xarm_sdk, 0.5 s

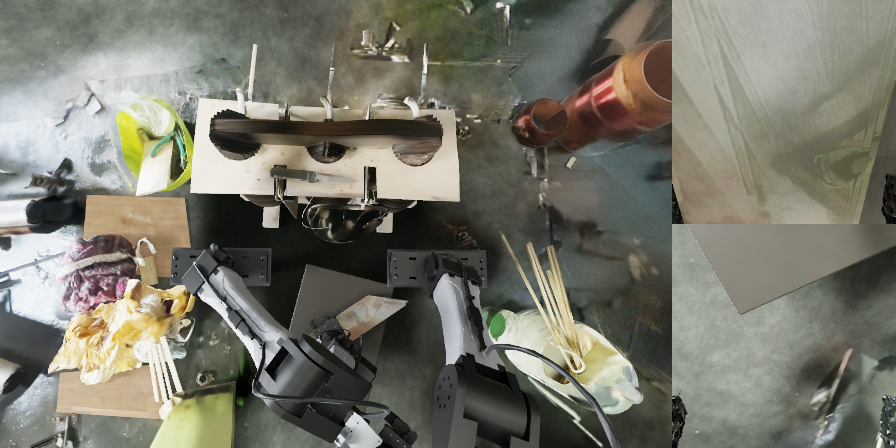R -353 -106 409, 1 -1 -100, 78 -63 1, 94. L -181 -11 211, 2 2 -100, 84 54 3, 94. Camera -2 -11 1192, 13 0 -99, 1 -100 0
right.set_servo_cartesian([-353.5, -106.4, 408.5, 179.4, 0.1, 51.1])
right.set_gripper_position(850)
left.set_servo_cartesian([-181.0, -10.5, 210.7, 178.3, -0.5, 122.6])
left.set_gripper_position(850)

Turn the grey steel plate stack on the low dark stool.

right.set_servo_cartesian([-353.5, -106.5, 408.6, 179.5, 0.1, 51.2])
left.set_servo_cartesian([-184.7, -16.0, 207.0, 179.3, -0.1, 122.7])
